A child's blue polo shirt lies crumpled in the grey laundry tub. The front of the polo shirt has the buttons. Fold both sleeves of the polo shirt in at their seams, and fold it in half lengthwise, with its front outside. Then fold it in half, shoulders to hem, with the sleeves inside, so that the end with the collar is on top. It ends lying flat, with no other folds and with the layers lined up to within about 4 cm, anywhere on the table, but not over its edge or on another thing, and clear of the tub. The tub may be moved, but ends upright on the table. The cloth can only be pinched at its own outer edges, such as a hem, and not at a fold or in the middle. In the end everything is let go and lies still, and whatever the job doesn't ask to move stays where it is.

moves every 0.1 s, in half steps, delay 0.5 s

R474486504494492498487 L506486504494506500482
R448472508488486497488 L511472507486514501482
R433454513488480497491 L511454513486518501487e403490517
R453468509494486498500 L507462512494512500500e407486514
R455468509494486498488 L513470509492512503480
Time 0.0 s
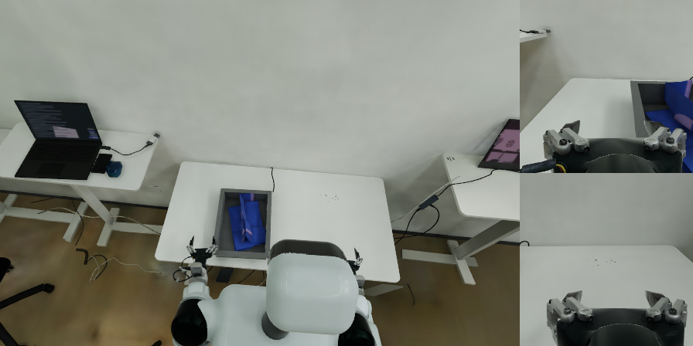C555 R613838378507532594600504491091e601782222 L446833389496533594600501504091e454789229

R442470506488484497488 L521478507486514499481
R431452515490480497491 L517458517488518501487e429496539
R453466511494488498500 L509468513494512500500e436492530
R453466513494488498487 L509478511494512504493
R441468510490484497488 L515490507488516505493
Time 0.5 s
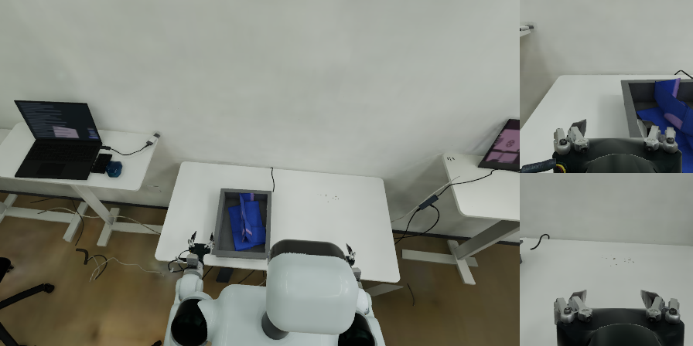C555 R601833379497542591600502503076e607781224 L449828390506544589600501493068e439788232

R431452517490480497491e562496554 L515480513490520505495
R455466513494486498500e559486544 L509484511496512504500e432476535
R453474513496484494493 L509490511494512504500e423468539
R439484510492480495493 L518498505488518507500
R423472517492476497495e585474594 L517494511488520507500
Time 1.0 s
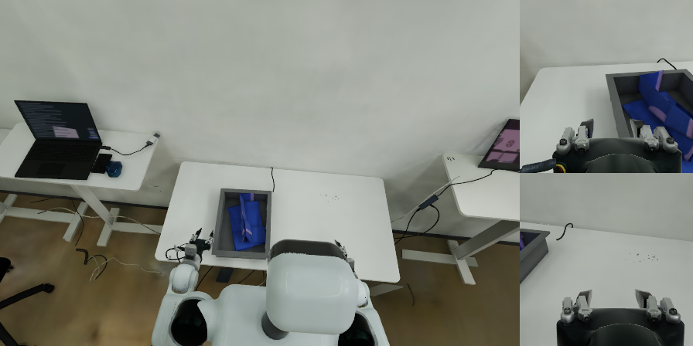C555 R589827381488551585599500514060e613781228 L452823392516553584598500481052e427786239

R455478515496486498500e583458574 L513494509494512504500e433458545
R459490513497482490500 L509498507494512506494e435452547
R439500512493478492500 L518502505490518505494
R427496517493474492500e571450625 L515498511488520507500
R461496515497484492500e552454591 L511500507492512505500e442438558
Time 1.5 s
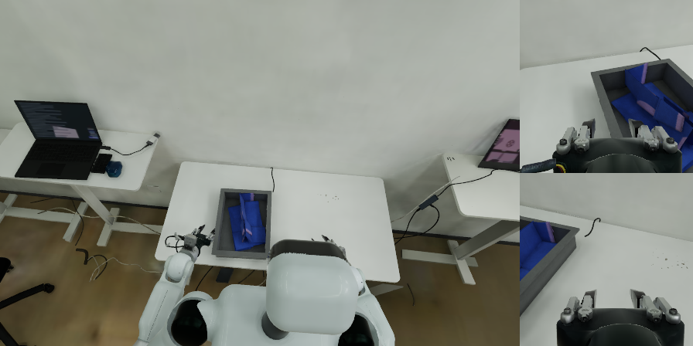C555 R572820384475559577595502530049e626779244 L456821394527561575594501466049e409780251

R463496517497484492494 L509500509494512506500
R443500516493480492494 L516504505490518507500
R431494523493476492495e527450630 L517498511490520507500e453430579
R459494519498484494500 L509498509492512505500e462434561
R463492523499484492500 L507500510492512507494
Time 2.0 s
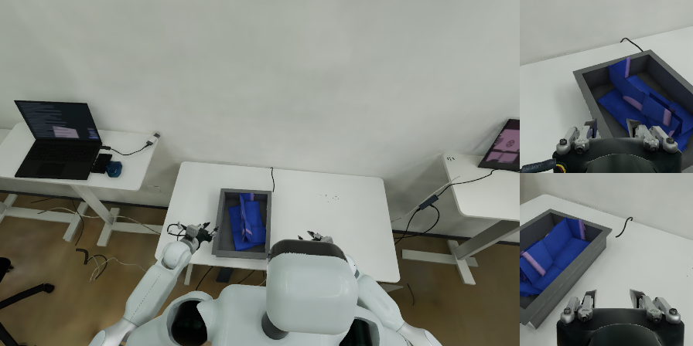C555 R560819386467563570590499544049e641771265 L459820396532566567589502455044e394768264

R443500518495480492500e501452606 L515500509490518507494
R432494525495476492500 L517496513490520507500e479436576
R455490521498484494500 L507496510494512504500e484446553
R451492519498484496494e486458583 L507498510494512504500
R437498516494480494494 L517500507490516505500
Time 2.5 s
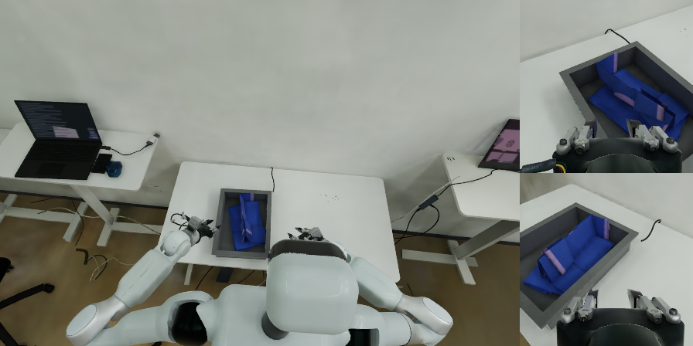C555 R546819389459569560582498557043e646762288 L463820397537573557583502444043e384754279

R431494523495478492500 L513496515490516507500e497446570
R451492519498484494500 L505494514494512506500e498454552
R459496513498486496500 L501494510498506504500
R463498511498488496500 L498496506
R463498511498488496500e474464552
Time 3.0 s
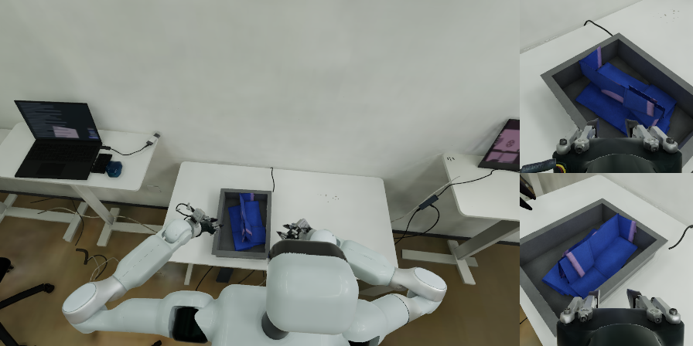C555 R533820391453574549571499570040e645752309 L467820398542578546573500432038e381744292

R468500508498490496500e475464546
R477498510498492498500
R480498507498494498500
R484500507500496498500e484466527 Le498486504
R482500503498494498500e482458531 Le498484506
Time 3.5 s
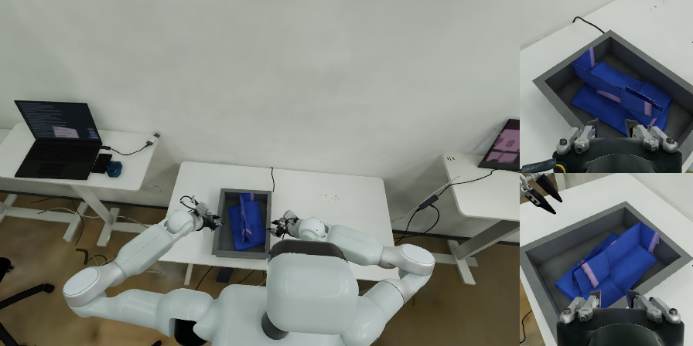C555 R521819394450577539561499579037e638744326 L468819400542581540569500427038e381738301

R488500507500494496500
R487498509500496498500
R490502501e485464521
R494502500e489464517
R502500504
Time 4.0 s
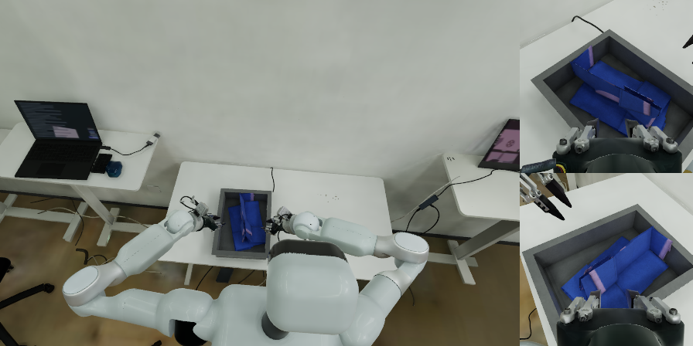C555 R515819395449579535557500582037e633737334 L468820400543581540569500427038e380737302

hold
hold
hold
R496512502503488510500
R494522504505476518500
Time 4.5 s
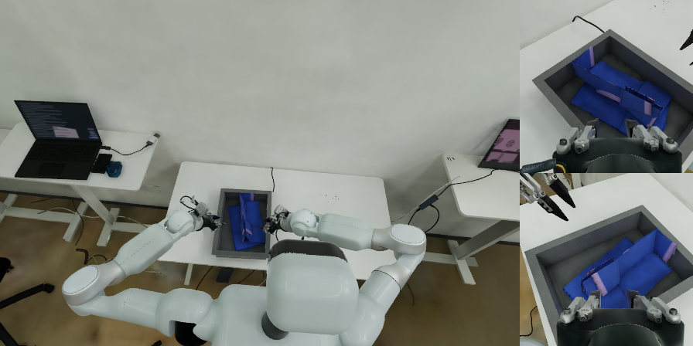C555 R513819396449579533555500584037e630731339 L468820400542581540569500427038e380736302

R511538507505476518500e511498489
R509538507505476518500e506504494
R508538505505476516500
R507538508505476518500
R506540504505476518495
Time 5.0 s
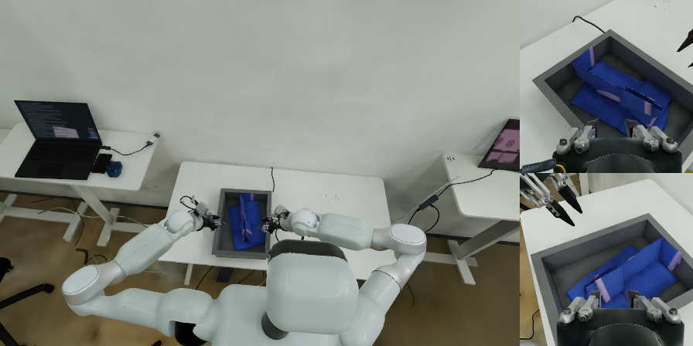C555 R511820396440574530546501589037e631731338 L468820400542581540569500427038e380736302

R502540506505476518495
R498540504505474518500
R498540504505474518500
R498538504505476516500
R498534504505480514500
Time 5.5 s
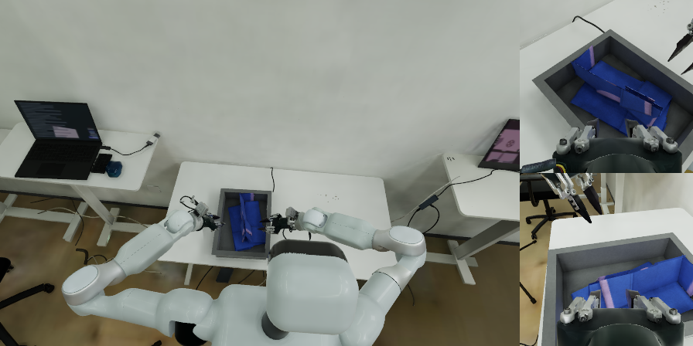C555 R510827397422560517523502597036e630735338 L468820400542581540569500427038e380736302

R496524504503484512500
R498516502500492506500
R496514504502494506500
R494512500503488510500
R496518502503486510500
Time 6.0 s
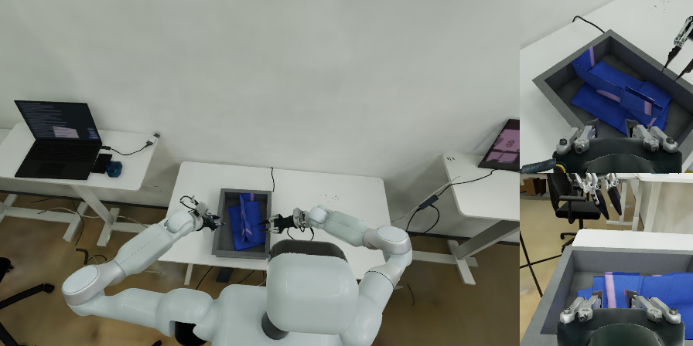C555 R509833398412547502502499600033e625743341 L468820400542581540569500427038e380736302

R494518504503488510500
R494512504500494506500e480532499
R496506502e494520494
hold
hold
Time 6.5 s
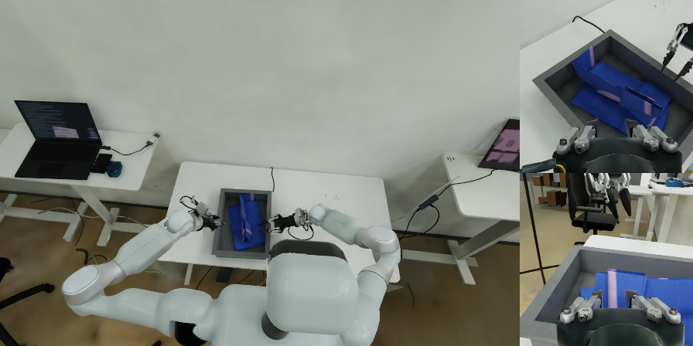C555 R509836398408540493491496600033e619749343 L468820400542581540569500427038e380736302

hold
hold
hold
hold
hold
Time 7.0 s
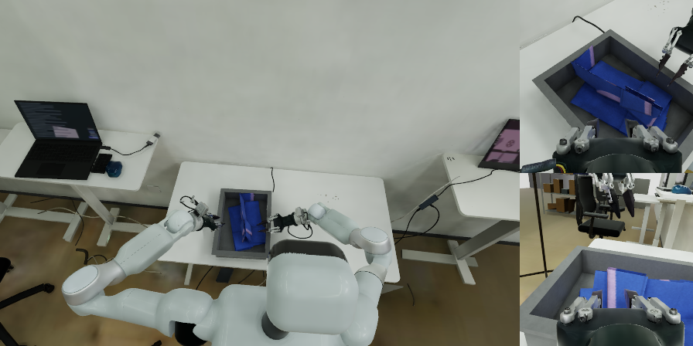C555 R508838399407536490487495599033e614755344 L468820400542581540569500427038e380736302

R486510497
R472516494
R465516492
R469512492
R478512496
R480510495
R482510495e494518494
R484508495e494518494
R482504497
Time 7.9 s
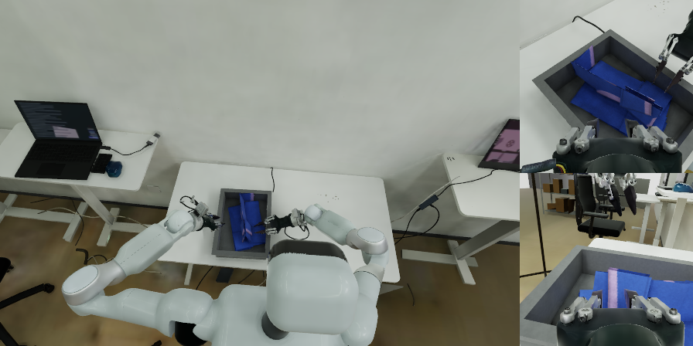C555 R504840398407536490487495599033e612756344 L468820400542581540569500427038e380736302

R484504499
R488502499502500500467
R490502499502500500467
R494500496500500500478
R496500498500500500489
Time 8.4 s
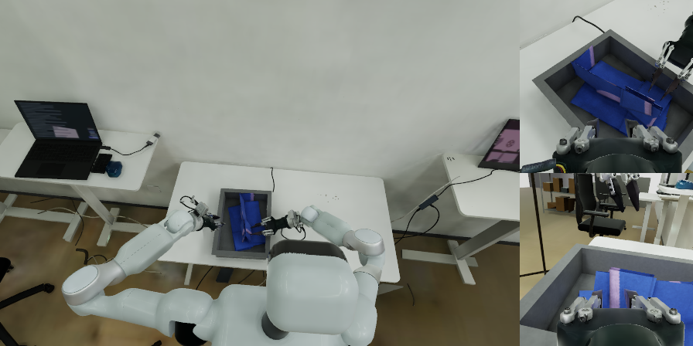C555 R500843397408537490487495599033e610759344 L468820400542581540569500427038e380736302

R496498496500498500489
R496500496500498500489
R496500498
hold
hold
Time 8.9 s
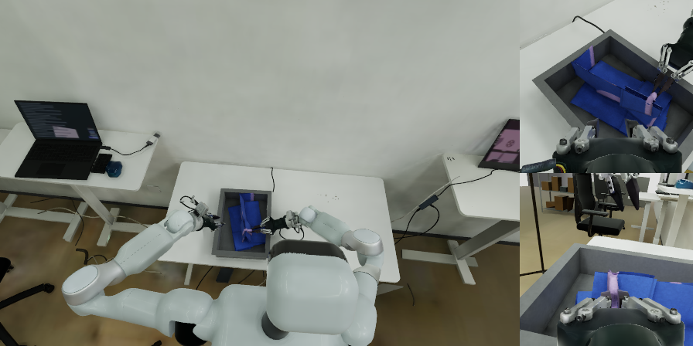C555 R498843397408537491488494599011e610760344 L468820400542581540569500427038e380736302

hold
R500470504498506496490 L494494496503504492500
R501440510497512492490 L487488493507506483500
R503418512499514492490 L475494490507506483500
R505418512499514492490 L479494485507508481500
R503418510497514492490 L479494487507508481500
R503416512498514494490e543464481 L475496488507506483500
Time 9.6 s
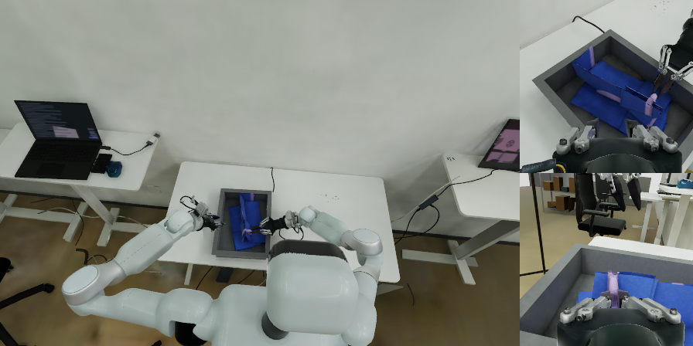C555 R498843397408538491488495599011e610759344 L469819400544580540568499427038e380735301

R503414512500514494490e539468479 L475494488509508483500
R503416514499514492490 L473492486509508485500
R501416512499514492490 L471492486509508487500
R503414516500516494490 L467486482513510489500
R507416514498520496490 L460482479518512493500
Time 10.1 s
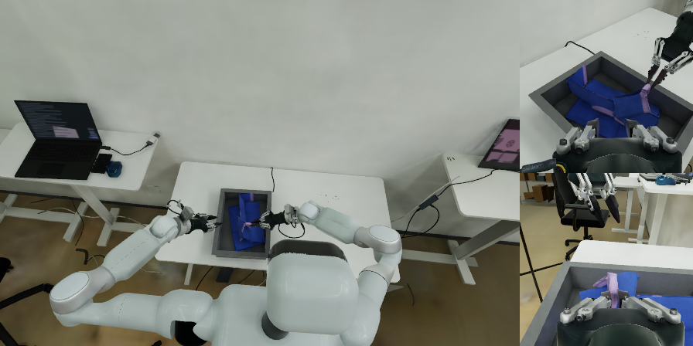C555 R498826400411546501500499600011e621747343 L465815398560568543562494422038e378727294

R507426514498518496490e525484480 L463484481516512497500
R507428510496522496490e525490478 L479496487506506498500
R507422514496528498490 L492504497
R506436506498520500490 L500504496
R509434509498520498490
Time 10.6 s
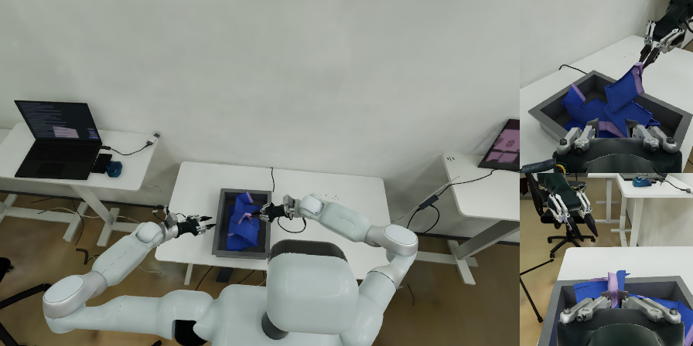C555 R499808403416553512515501599011e628738339 L459810395572554544554496416038e378721290

R515432515494528496490
R507432512498520500490
R507434510498520498490e506454500
R513432513494528496490e502442504
R509436509500520496490
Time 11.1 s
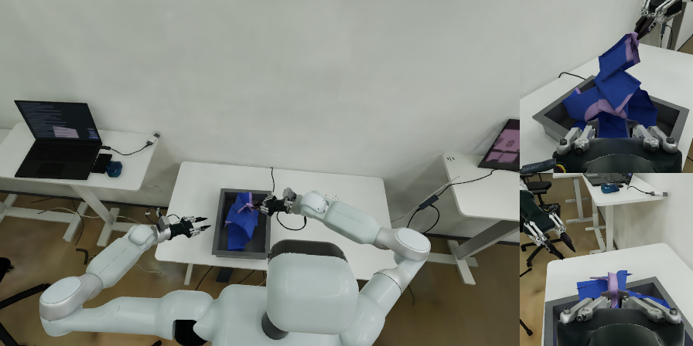C555 R501793406422557526535505593011e633734335 L455808393574551544551500414038e378718288

R509436507500520496490
R511432511494526496490e493446509
R501432508498518498490e491438509
R505434512500520496490
R509432511496526496490
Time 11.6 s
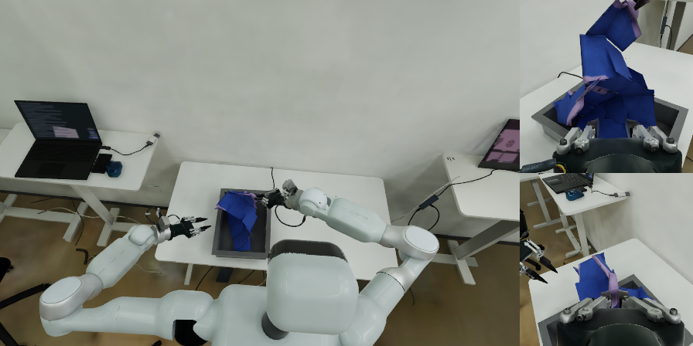C555 R504777410432560541557508582011e634725335 L455808393575551543551499414038e378718288

R502436506498518498490e482432507
R501434508500518498490e478420504
R513440513498524494490
R505438512498520494490
R501460510500510498490
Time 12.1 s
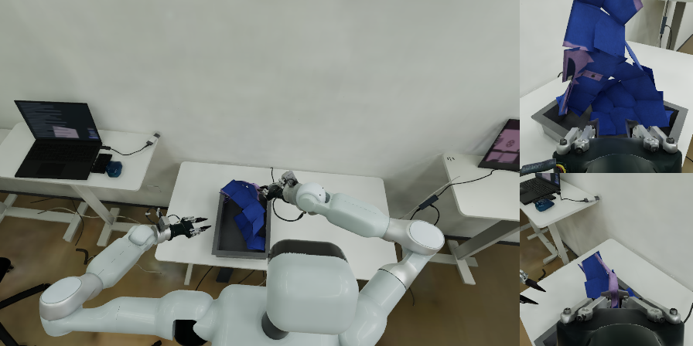C555 R508764412443565551573511567011e632714337 L455809393575551543551499414038e378718288

R499464508502508500490e486450495
R505470508498512498490e483446491
R507464510500512496490
R505470508502508498490
R502478506500506500490
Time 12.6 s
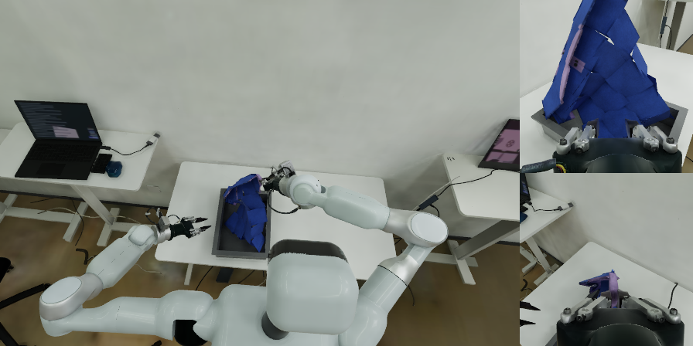C555 R510751414455569557584511553011e627700339 L455809393575551543551499414038e378718288

R502482506500506500490e490472495
R502480506500506500490e487468493
R502480504500506498490
R502480506500506498490
R500488504
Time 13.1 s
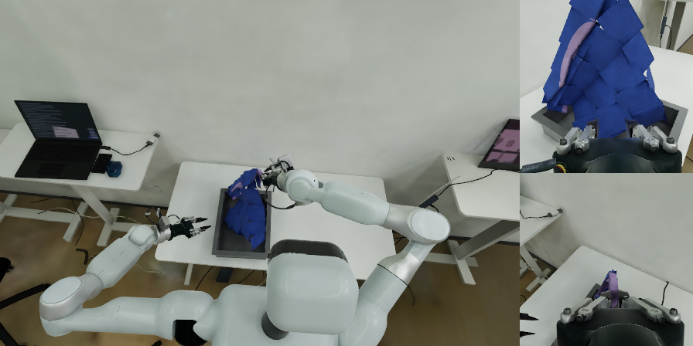C555 R511745415461570559588511546011e624691338 L455809393575551543551499414038e378718288

R500494502
hold
hold
hold
hold
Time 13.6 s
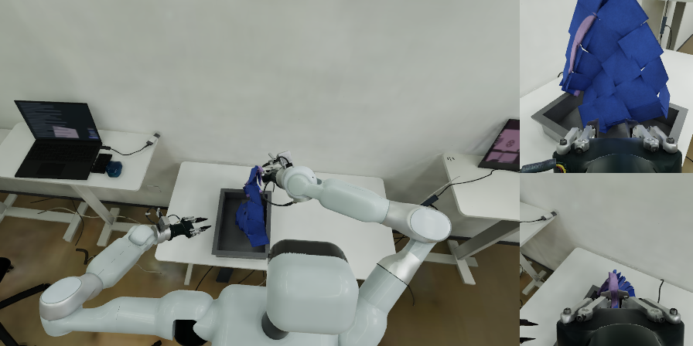C555 R511741416464571561590511541011e621686337 L455809393575551543551499414038e378718288

hold
hold
hold
hold
hold
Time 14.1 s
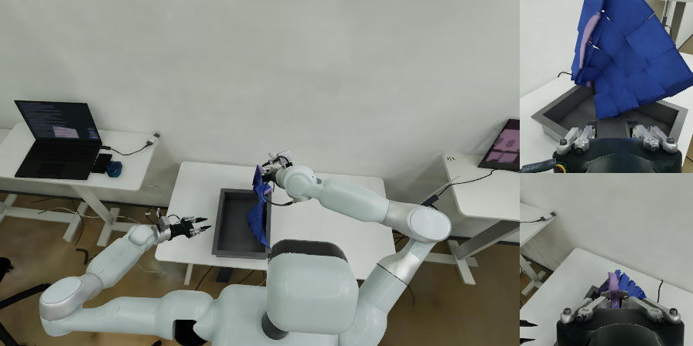C555 R511741416464571561591511541011e621686337 L455809393575551543551499414038e378718288

hold
hold
hold
hold
hold
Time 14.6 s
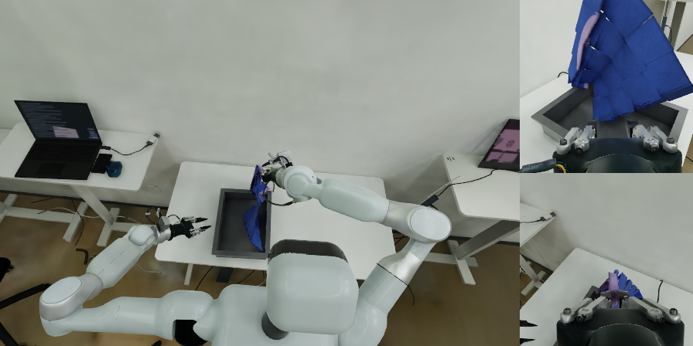C555 R511741416464571561591511541011e621686337 L455809393575551543551499414038e378718288

hold
hold
hold
hold
hold
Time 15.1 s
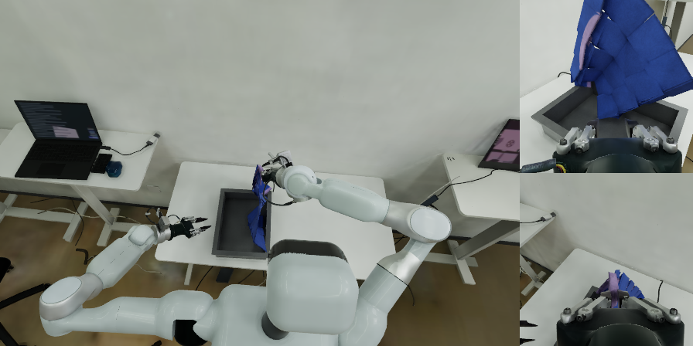C555 R511741416464571561591511541011e621686337 L455809393575551543551499414038e378718288

hold
hold
hold
hold
hold
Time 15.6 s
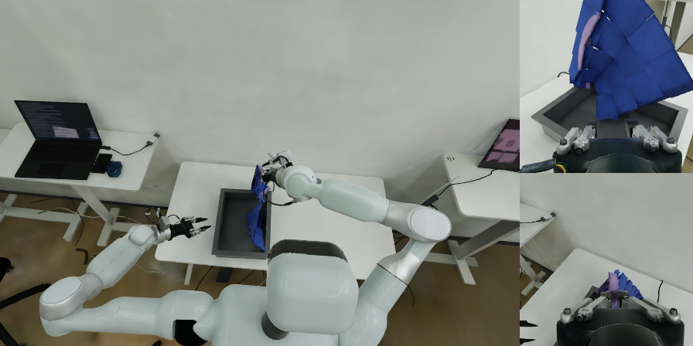C555 R511741416464571561591511541011e621686337 L455809393575551543551499414038e378718288

hold
hold
hold
hold
hold
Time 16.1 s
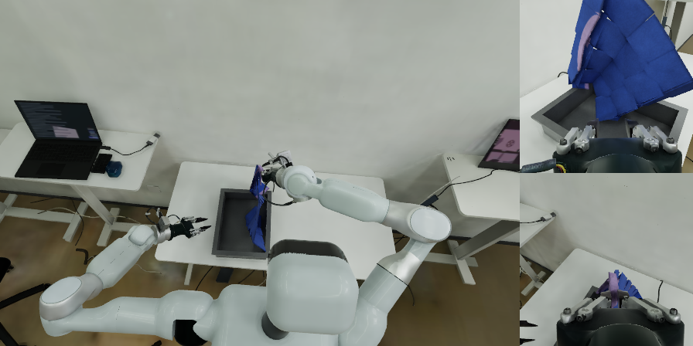C555 R511741416464571561591511541011e621686337 L455809393575551543551499414038e378718288

hold
hold
hold
hold
hold
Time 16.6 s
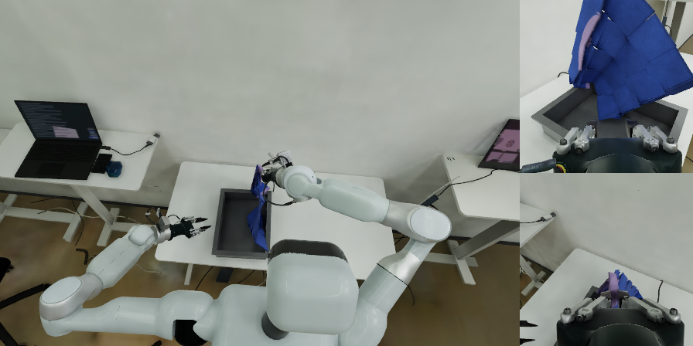C555 R511741416464571561591511541011e622686336 L455809393575551543551499414038e378718288

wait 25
R528514500498508502490
R554526498498514504490
R572538497496518504490
R552530498496512502490
R552530496496510502490
R562532496496514502490
R576540497494518502490e542542475
R550528497496512502490e531538486
R548528497496512504490
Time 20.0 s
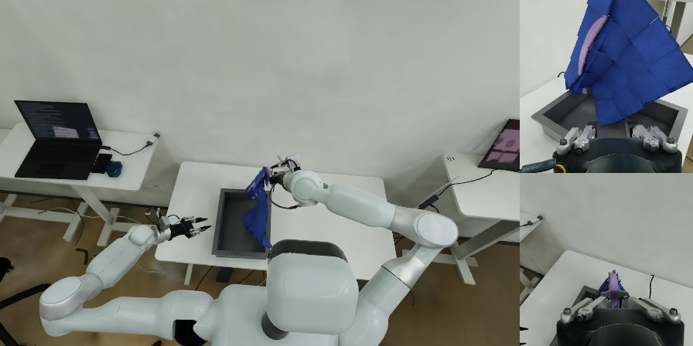C555 R520745416468570563593513533011e627689333 L455809393575551543551499414038e378718288

R558530496496514504490
R572538497496516504490
R552530496496512502490
R552530494496512502490
R560534496496514504490e530540472
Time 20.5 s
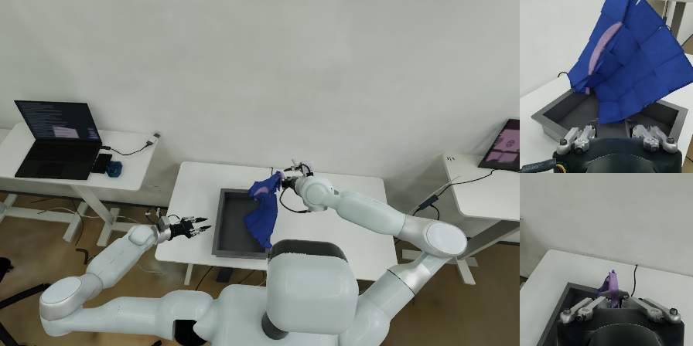C555 R533751415473571565596516522011e634695329 L455809393575551543551499414038e378718288

R574542495494518504490e534548466
R550530495496512504490
R548526497496512502490
R560530496496514504490
R572538495496518504490
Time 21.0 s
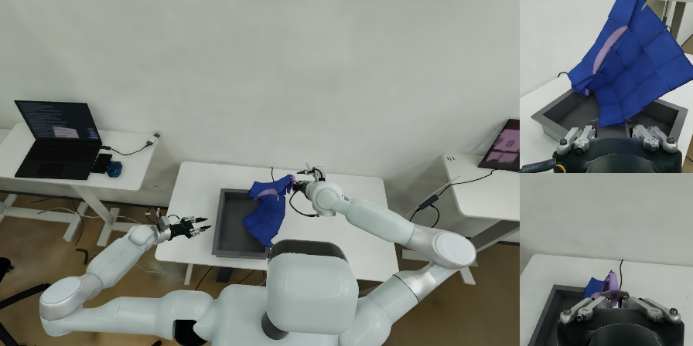C555 R546757415478572566598519511011e641700322 L455809393575551543551499414038e378718288

R552530494496512502490
R550530495496512502490e516530475
R562534496496514502490e520536469
R572540493494518504490
R550528495496512504490
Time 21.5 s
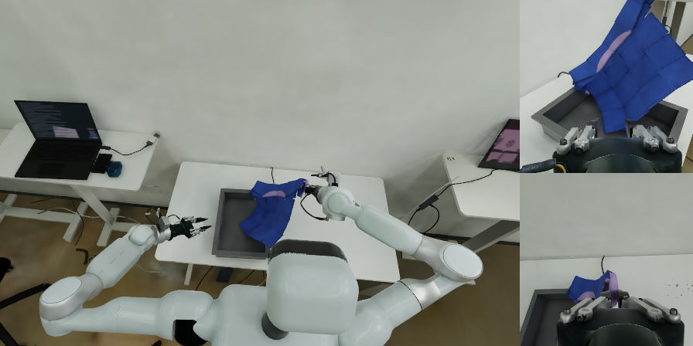C555 R560764415484573566597523498011e647707315 L455809393575551543551499414038e378718288

R552526496496512502490
R564534496496516502490
R576538497496518504490
R552530496496512504490
R556530496496514502490
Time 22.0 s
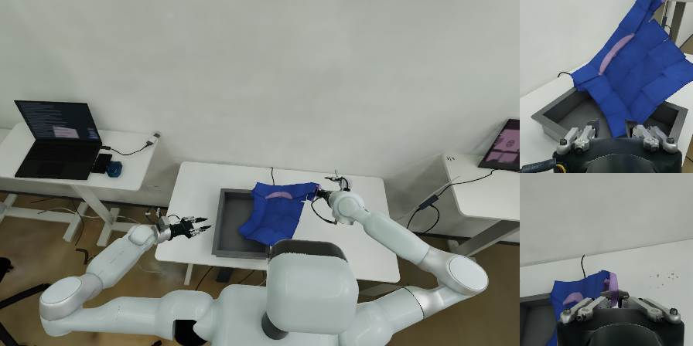C555 R574771414490575566596525486011e651713308 L455809393575551543551499414038e378718288

R562532496496516502490
R576540495494518504490e512526465
R554528496496512504490e508522473
R554530494496512502490
R560534496496514502490
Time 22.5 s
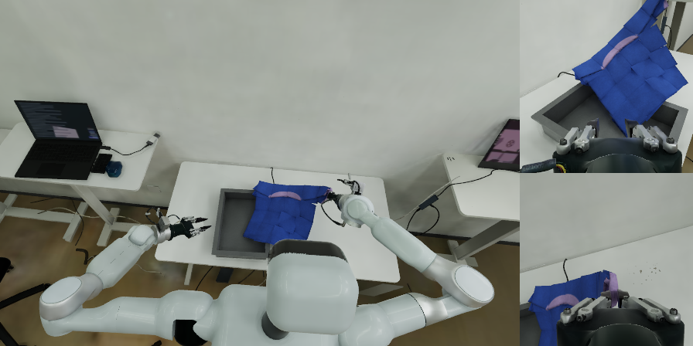C555 R586777413495576565593527476011e654716301 L455809393575551543551499414038e378718288

R574542495496518504490
R552532494496514502490
R550536493496510502490
R554542496496508504490
R572554493494510504490
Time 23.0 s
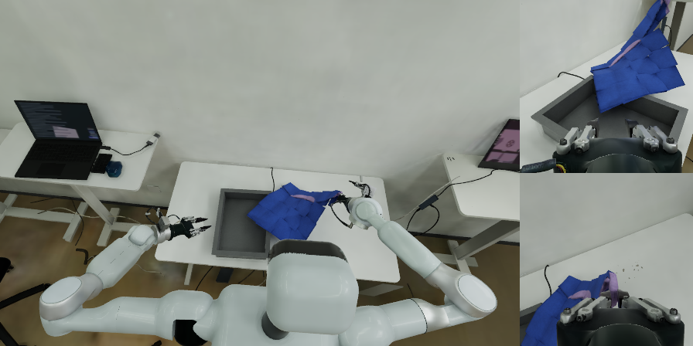C555 R599783413500577563589529465011e655720295 L455809393575551543551499414038e378718288

R550538493494508502490
R545542491494504502490
R546550495494500504490
R564564492494502504490
R546546493
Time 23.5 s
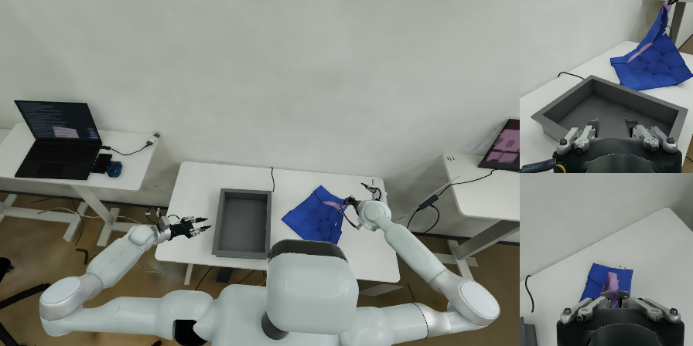C555 R612791413503579562584531456011e656721290 L455809393575551543551499414038e378718288

R543548489494502504490
R546552493494500506490
R564564492492502505490
R543548491
R542548493496500502490e500514498
